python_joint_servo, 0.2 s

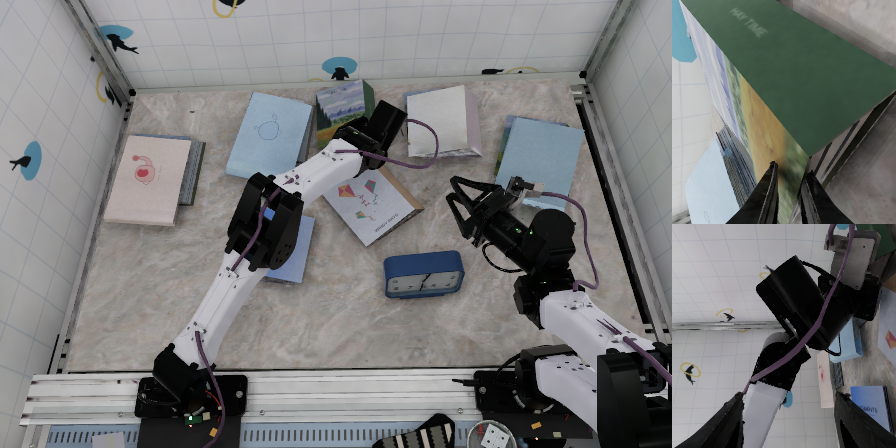R joints 9 60 13 45 -33 90, 301 -176 202, 77 64 -2, -2 -1 -100, 48. L joints -39 152 130 -33 -38 39, 554 3 43, 75 21 -63, -55 -34 -76, 12. Camera -172 -7 943, 49 5 -87, 0 -100 -5
right.servo_j([0.153, 1.050, 0.229, 0.794, -0.575, 1.571])
right.gripper.move(0.048)
left.servo_j([-0.678, 2.646, 2.267, -0.569, -0.671, 0.673])
left.gripper.move(0.012)

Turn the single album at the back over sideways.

left.servo_j([-0.688, 2.557, 2.152, -0.431, -0.722, 0.736])
left.gripper.move(0.000)
